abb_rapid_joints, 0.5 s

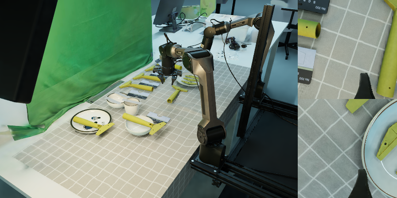R joints 9 88 -58 5 52 -44, 288 -217 106, 12 15 -98, 76 -65 -1, 53. L joints -34 111 -91 -11 55 42, 359 10 110, 15 -33 -93, -94 -34 -4, 44. Camera -250 1087 746, 48 -71 -52, -83 -56 0
T_ROB_R: MoveAbsJ [9.1,88.0,-57.8,5.2,51.6,-43.9], vmax, fine, tool0;
T_ROB_R: g_MoveTo 53.5;
T_ROB_L: MoveAbsJ [-33.7,111.0,-91.1,-11.2,55.2,42.0], vmax, fine, tool0;
T_ROB_L: g_MoveTo 43.9;

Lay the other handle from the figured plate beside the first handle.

T_ROB_R: MoveAbsJ [18.0,96.8,-67.0,2.6,56.3,-49.7], vmax, fine, tool0;
T_ROB_R: g_MoveTo 52.3;
T_ROB_L: MoveAbsJ [-23.3,107.6,-88.3,-8.5,57.9,35.1], vmax, fine, tool0;
T_ROB_L: g_MoveTo 44.2;
